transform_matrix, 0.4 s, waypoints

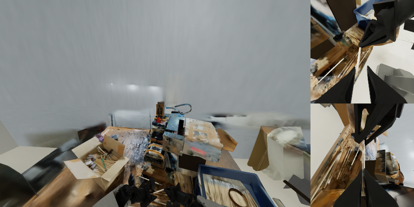R 489 -12 170, 54 72 -43, 52 11 84, 5. L 462 65 176, 29 -72 -63, -93 -37 -1, 30. Base. Camera 145 58 885, 94 0 -33, 0 -100 0
right matrix: -0.657 0.524 0.542 0.489 0.683 0.112 0.722 -0.012 0.318 0.844 -0.431 0.170; gripper: 0.005
left matrix: 0.228 -0.929 0.293 0.462 -0.587 -0.371 -0.720 0.065 0.777 -0.008 -0.630 0.176; gripper: 0.030
base: 0.000 0.000 0.000

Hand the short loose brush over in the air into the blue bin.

right matrix: -0.427 0.653 0.626 0.483 0.779 -0.086 0.621 -0.065 0.459 0.753 -0.472 0.170; gripper: 0.000
left matrix: 0.225 -0.927 0.299 0.456 -0.596 -0.374 -0.710 0.096 0.770 -0.018 -0.637 0.197
